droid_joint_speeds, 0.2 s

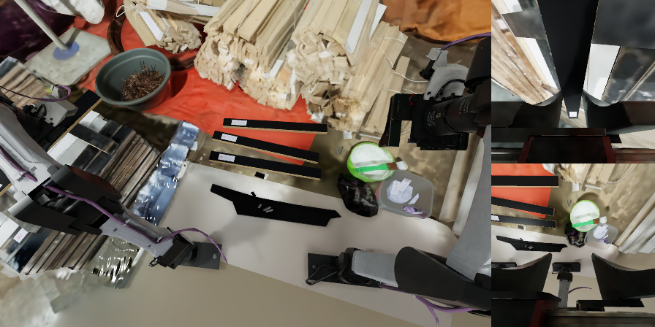R joints -11 87 111 -88 -5 -10, 277 -288 316, 45 -1 -89, -1 -100 0, 87. L joints 55 111 126 -78 -5 82, 216 628 277, 19 41 -89, -40 -80 -45, 40. Camera 8 20 749, 40 9 -91, 10 -99 -5

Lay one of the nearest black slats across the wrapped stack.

[0.00, 0.00, 0.00, 0.00, 0.00, 0.00, 0.00, 0.20, 0.85, 1.14, -0.38, 0.01, -0.04, 1.00]
